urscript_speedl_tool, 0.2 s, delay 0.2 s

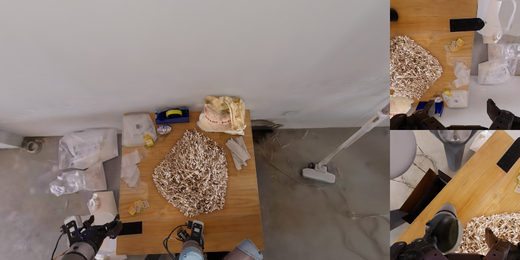R -13 1048 -219, -1 100 0, -69 -1 72, 87. L -330 875 -104, 0 89 46, -100 2 -3, 88. Camera 1280, 0 97 25, 100 0 0

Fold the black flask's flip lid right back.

speedl(in_tool([0.002, 0.038, -0.010, 0.00, 0.00, 0.00]), a=5) # right
rq_move(0) # right
speedl(in_tool([0.000, 0.000, 0.000, 0.00, 0.00, 0.00]), a=5) # left
rq_move(0) # left
